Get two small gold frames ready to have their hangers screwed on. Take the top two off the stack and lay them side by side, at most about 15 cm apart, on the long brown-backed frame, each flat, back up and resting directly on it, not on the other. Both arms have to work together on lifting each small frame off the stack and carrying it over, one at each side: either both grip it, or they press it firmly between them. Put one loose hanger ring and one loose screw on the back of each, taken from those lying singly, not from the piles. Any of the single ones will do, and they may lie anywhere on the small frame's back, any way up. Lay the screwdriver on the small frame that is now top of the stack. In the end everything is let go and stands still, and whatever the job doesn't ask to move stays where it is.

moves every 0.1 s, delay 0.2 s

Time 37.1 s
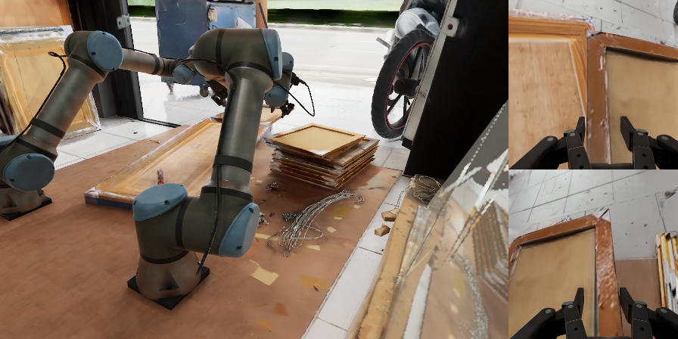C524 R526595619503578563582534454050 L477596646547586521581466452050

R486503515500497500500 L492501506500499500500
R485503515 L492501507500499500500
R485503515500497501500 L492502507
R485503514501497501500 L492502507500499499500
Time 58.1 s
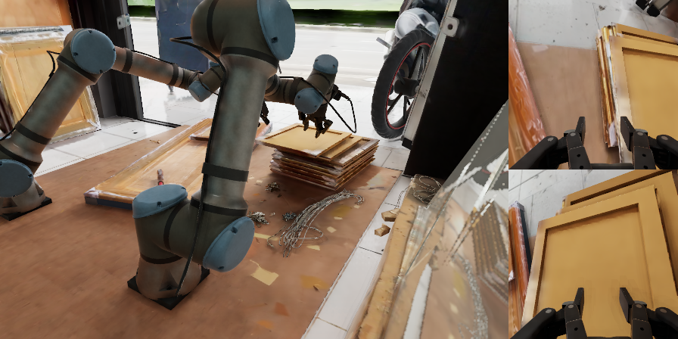C524 R551598559502586551573534440050 L508599588555582516570466437049

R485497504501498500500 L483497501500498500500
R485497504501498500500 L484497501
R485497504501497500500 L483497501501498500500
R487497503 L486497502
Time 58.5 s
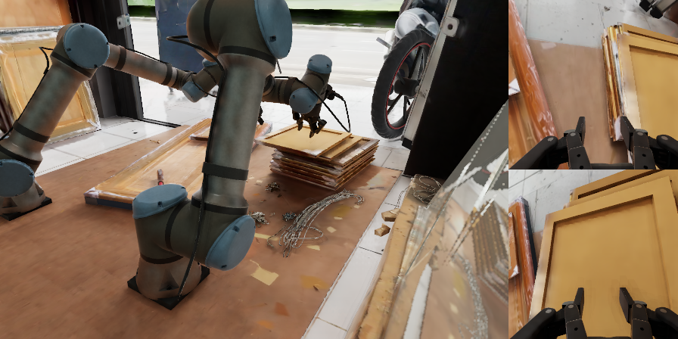C524 R547598560501586552574534441050 L503598589555582518571466438049

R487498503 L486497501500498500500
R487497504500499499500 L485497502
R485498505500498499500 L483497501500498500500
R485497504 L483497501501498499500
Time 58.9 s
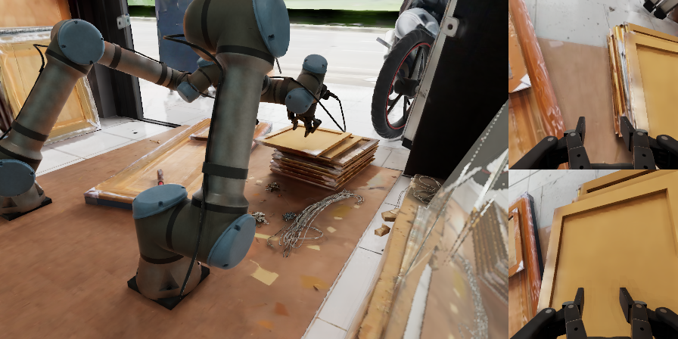C524 R541598561500585552575534443050 L497598589554582519572466440049

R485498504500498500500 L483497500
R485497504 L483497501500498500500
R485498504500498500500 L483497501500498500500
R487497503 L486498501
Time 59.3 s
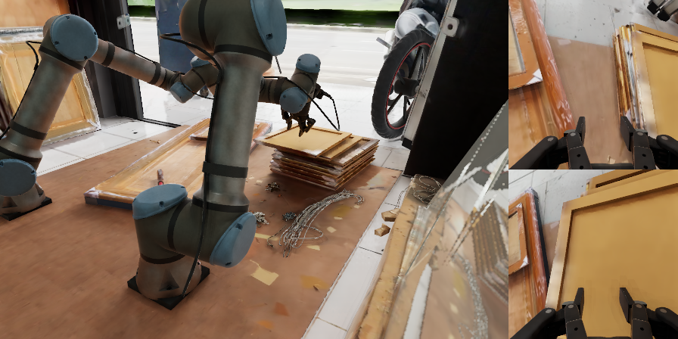C524 R537597563499586552576534445050 L491598589554582520573466441049

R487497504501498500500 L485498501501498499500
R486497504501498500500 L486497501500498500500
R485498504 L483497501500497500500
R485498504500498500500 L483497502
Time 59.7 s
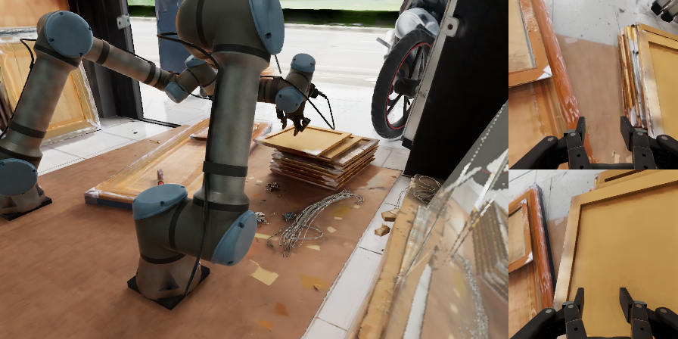C524 R532597564498586552577534447050 L486598590554582521575466443049

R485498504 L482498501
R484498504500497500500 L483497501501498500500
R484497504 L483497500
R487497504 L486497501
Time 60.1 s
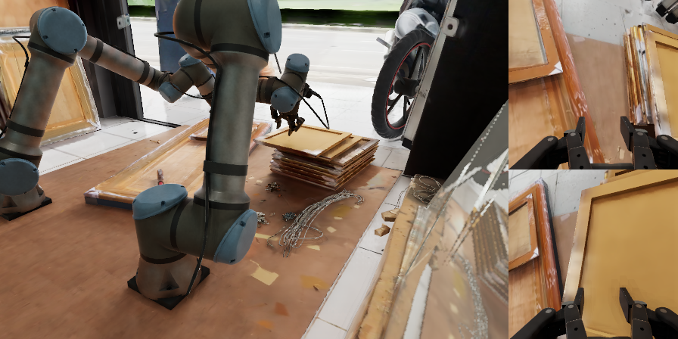C524 R526597565497586552579534448050 L479598590553582522576466445049

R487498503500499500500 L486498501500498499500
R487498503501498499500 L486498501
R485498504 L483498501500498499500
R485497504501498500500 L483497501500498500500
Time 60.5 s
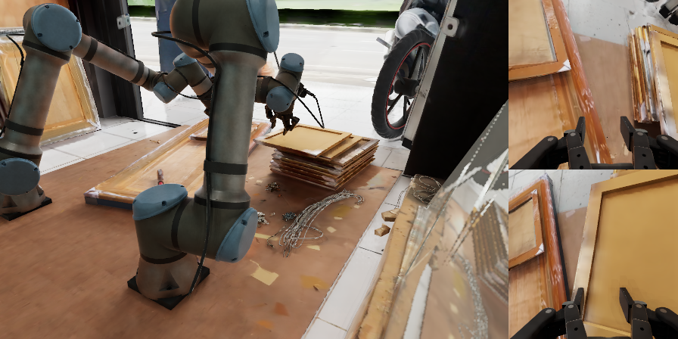C524 R521597567495586551580534450050 L474598591553582524577466447049

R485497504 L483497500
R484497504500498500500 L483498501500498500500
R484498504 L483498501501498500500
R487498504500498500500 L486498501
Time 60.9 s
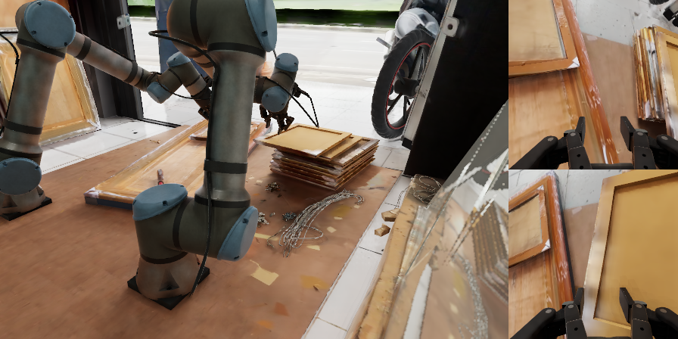C524 R516597568494585552581534452050 L468598591552582525579466448049

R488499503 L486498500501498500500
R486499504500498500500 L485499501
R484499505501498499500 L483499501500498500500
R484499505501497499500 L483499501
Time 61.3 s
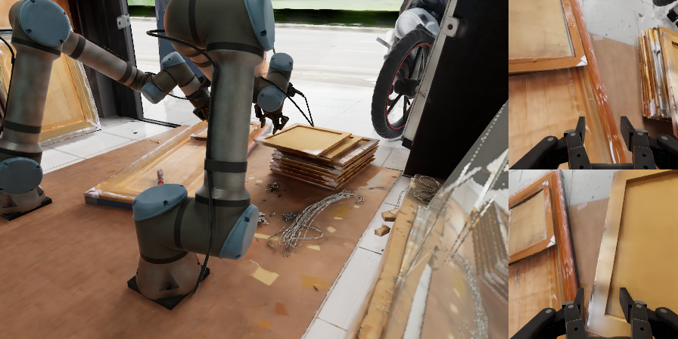C524 R511598569493586551582534454050 L463598591551582526580466450049

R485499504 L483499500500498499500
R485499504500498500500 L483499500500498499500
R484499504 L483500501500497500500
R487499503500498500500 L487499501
